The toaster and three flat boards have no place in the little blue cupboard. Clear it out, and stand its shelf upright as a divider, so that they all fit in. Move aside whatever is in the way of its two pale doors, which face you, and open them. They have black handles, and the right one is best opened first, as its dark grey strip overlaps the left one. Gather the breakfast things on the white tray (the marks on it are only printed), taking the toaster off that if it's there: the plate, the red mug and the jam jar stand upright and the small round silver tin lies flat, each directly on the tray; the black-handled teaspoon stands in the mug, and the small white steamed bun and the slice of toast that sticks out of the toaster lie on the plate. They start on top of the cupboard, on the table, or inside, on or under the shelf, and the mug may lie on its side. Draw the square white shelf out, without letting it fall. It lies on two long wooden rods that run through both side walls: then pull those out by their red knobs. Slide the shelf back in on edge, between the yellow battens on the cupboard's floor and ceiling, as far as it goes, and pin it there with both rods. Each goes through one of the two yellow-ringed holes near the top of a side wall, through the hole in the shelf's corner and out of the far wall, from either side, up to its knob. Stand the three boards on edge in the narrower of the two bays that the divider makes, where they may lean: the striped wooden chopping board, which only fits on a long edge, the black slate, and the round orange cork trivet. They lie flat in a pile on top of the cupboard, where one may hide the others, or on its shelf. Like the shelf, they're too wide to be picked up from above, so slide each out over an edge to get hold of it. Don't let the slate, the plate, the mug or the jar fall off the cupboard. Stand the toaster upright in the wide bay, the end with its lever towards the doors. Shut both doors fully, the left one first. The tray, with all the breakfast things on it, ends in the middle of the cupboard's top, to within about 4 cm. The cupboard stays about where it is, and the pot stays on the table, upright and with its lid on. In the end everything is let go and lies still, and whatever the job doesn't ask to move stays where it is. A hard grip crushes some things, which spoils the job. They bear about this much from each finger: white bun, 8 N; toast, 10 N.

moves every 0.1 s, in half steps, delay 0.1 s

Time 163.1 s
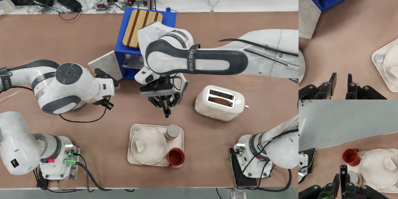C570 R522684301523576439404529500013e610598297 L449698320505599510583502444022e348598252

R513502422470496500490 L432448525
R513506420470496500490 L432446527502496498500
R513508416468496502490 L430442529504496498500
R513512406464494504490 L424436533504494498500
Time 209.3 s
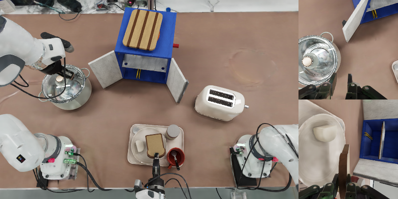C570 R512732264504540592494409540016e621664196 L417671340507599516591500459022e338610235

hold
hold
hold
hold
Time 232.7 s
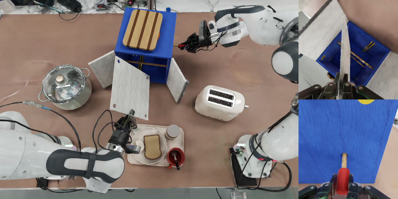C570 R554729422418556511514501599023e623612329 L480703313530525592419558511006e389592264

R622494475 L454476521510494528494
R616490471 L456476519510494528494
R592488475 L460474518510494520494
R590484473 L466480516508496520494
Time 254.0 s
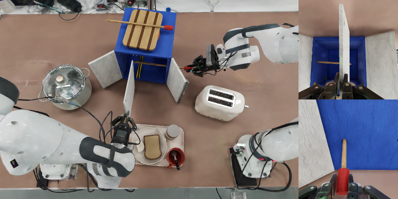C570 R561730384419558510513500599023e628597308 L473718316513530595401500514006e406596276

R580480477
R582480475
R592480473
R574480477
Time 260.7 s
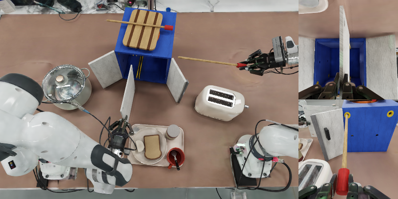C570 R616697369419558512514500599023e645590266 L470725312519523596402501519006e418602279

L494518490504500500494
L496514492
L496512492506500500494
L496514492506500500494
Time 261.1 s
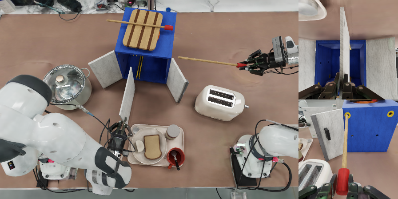C570 R616697369419558512514500599023e645590266 L469728310520522595402501520006e421604280

L496512492506500500494
L496512492506498500494
L498508494
L500508494
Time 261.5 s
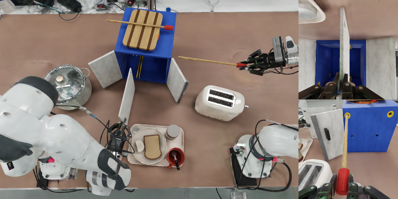C570 R616697369419557512514500599023e645590266 L469729310521520596402501521006e424606280

L500508494
L498508494
L498508494
L498508494
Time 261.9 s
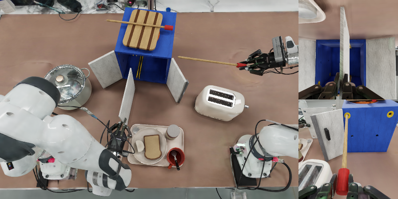C570 R616697369419557512514500599023e645590266 L469729310520519596402501521006e425607280

L498508494
L498508494
L496508496
L496508496
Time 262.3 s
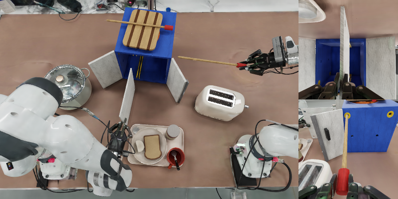C570 R616697369419557512514500599023e645590266 L469729310520518596402501520006e426607280

L496508496
L496508496
L496508496
L496504496
L496500496
L496500496496500500514
L496500496496500500513
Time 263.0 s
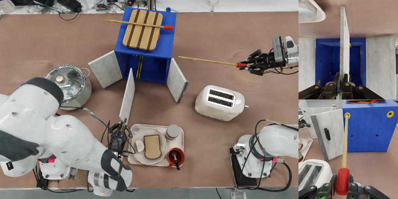C570 R616697369419557512514500599023e645590266 L469729310520517596402501520006e426608280

L496500496496500500513
L496498496
L496494498
L498492498
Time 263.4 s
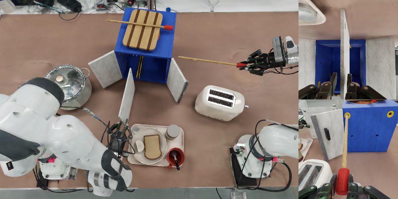C570 R616697369419557512514500599023e645590266 L469730309520519596402501520020e427608281

L498490500
L496488502
L496488502
L496488504
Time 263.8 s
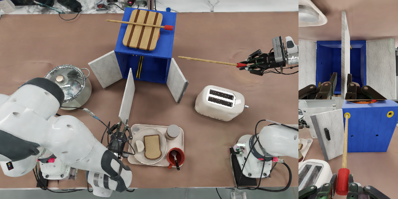C570 R616697369419557512514500599023e645590266 L469730309520519596402501521020e426608280

L496488506
L500482516506498500500
L502476526510498500500
L502472534514498502500
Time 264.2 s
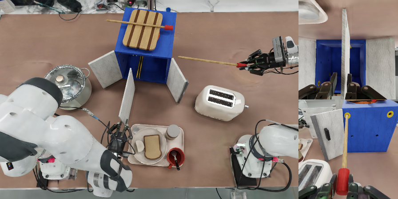C570 R616697369419557512514500599023e645590266 L469728309519519596402502519020e426607280

L504468540518498502500
L506466542520498502500
L510466540520500502500
L516470536518500502500
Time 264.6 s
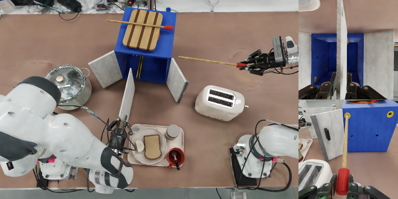C570 R616697369419557512514500599023e645590266 L468724315516512598401501516020e425607281

L520472532518502502500
L522476526516502502500
L522480522514504502500
L522484518512504504500
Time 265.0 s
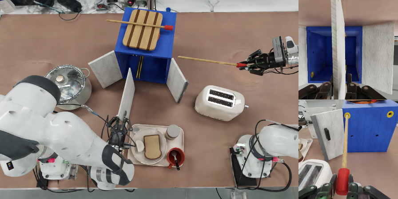C570 R616697369419557512514500599023e645590266 L468721318515507599401501515020e425607281

L522486516512504504500
L520490512510504504500
L520492508508504502500
L520494506508506502500
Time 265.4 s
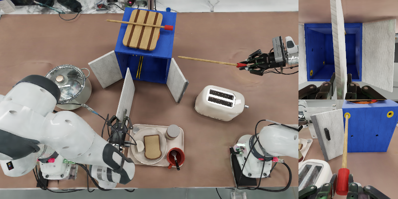C570 R616697369419557512514500599023e645590266 L468720320514505599401500514020e425607281

L520496504508506502500
L520496504508506502500
L518496504506506502500
L514500502506504504500
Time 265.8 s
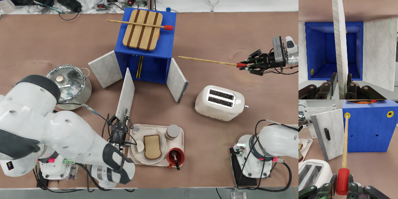C570 R616697369419557512514500599023e645590266 L469719320516503599401500516020e425607281

L510504500
L506506498
L504510496
L502510494
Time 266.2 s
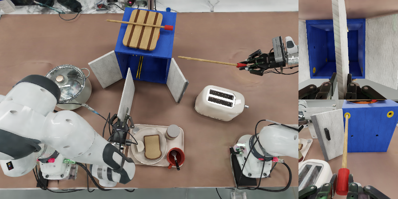C570 R616697369419557512514500599023e645590266 L471718321517502599401499517020e426608282

L500510496
L500506498
hold
hold
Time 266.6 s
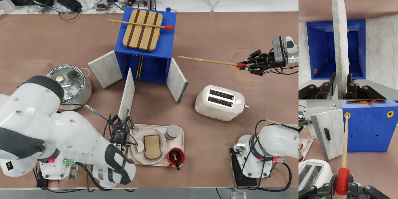C570 R616697369419557512514500599023e645590266 L471720320517502599401497517020e427609282

hold
hold
hold
hold
hold
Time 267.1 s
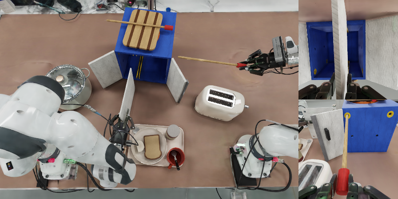C570 R616697369419557512514500599023e645590266 L471720320516502599401498517020e427609282

hold
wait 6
L498496502500500498481
L498496502500500500481
L498498502500500500482
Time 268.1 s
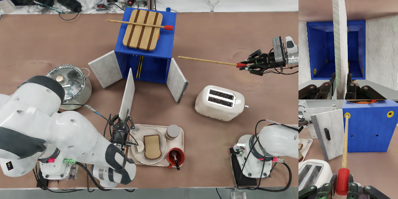C570 R616697369419557512514500599023e645590266 L471720320517502599401498517006e427609282

L498498502500500500494
L498498502500500500494
L498498502500500500494
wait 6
L498486502
L498474502
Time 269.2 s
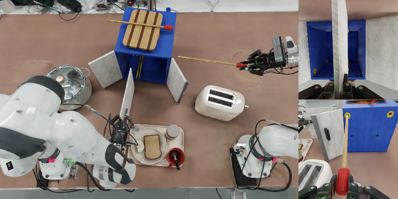C570 R616697369419557512514500599023e645590266 L471719320517502599401498517006e427608282

L504468504498500500494
L508464506
L512468510494500502494
L514474512494498504494
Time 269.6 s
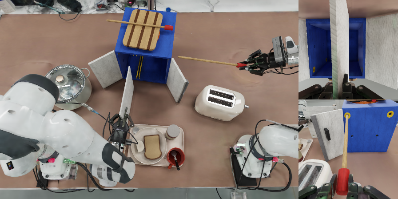C570 R616697369419557512514500599023e645590266 L471716322516502599401500516006e424606281

L516480514494498506494
L518482516494500506494
L518486514494500506494
L520488512494502504494
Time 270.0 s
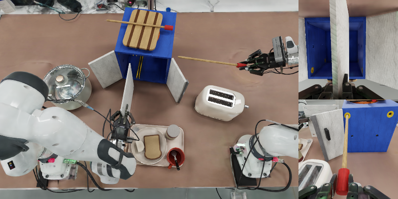C570 R616697369419557512514500599023e645590266 L472714325514506599401499514006e419603281

L520488510496502504494
L522488508496502504494
L522488508496502504494
L524488508496504504494
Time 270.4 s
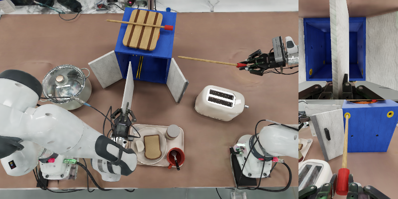C570 R616697369419557512514500599023e645590266 L473714327513508599401499513006e417601281

L522490504
L520490502
L516492498
L516494496
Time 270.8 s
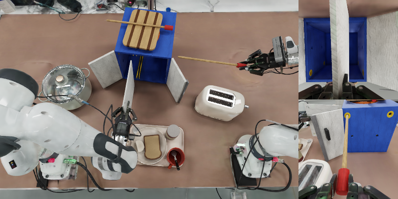C570 R616697369419557512514500599023e645590266 L474713328513509599401499514006e415601281

L514494496
L516494496
L512494496
L510494498
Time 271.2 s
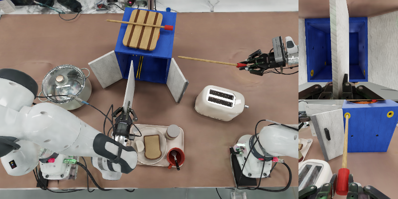C570 R616697369419557512514500599023e645590266 L475713328515510598401498515006e415600281

L506496500
L504498500
hold
hold
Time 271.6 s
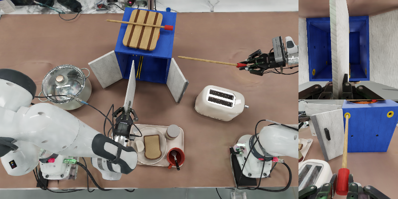C570 R616697369419557512514500599023e645590266 L475712328515510598401498516006e414600281

hold
L502502506
L502500510500500498494
L502500514500502498494
L502498518
L500498518502502496494
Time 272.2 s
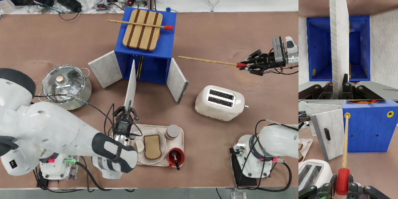C570 R616697369419557512514500599023e645590266 L476712329516510598401498516006e414600281

L498496520
L496496520502504496494
L496496520502504496494
L492496516
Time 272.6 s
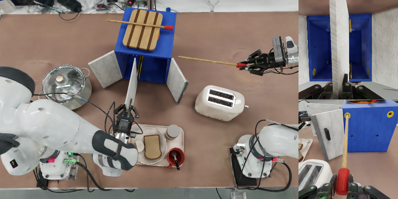C570 R616697369419557512514500599023e645590266 L477712331518509598402499518006e414600282

L492498510
L492498506
L492498502
L492500502
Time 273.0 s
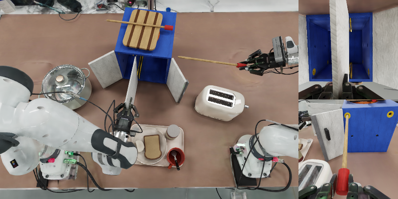C570 R616697369419557512514500599023e645590266 L477711332518508598402499518006e413600282

L492500502
L494500502
L496500502
hold
hold
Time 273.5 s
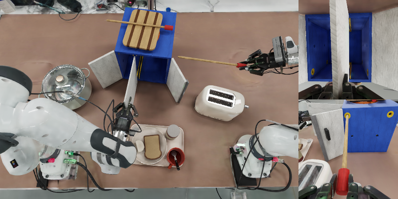C570 R616697369419557512514500599023e645590266 L476711333518508598402500518006e413599282

L502498496
L502498494
hold
hold
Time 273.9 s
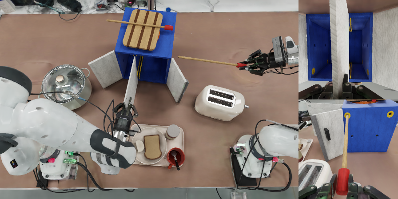C570 R616697369419557512514500599023e645590266 L476711333519508598402500519006e413599282

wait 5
L498498504
L500498508
L500496510
L502496512
L502496512
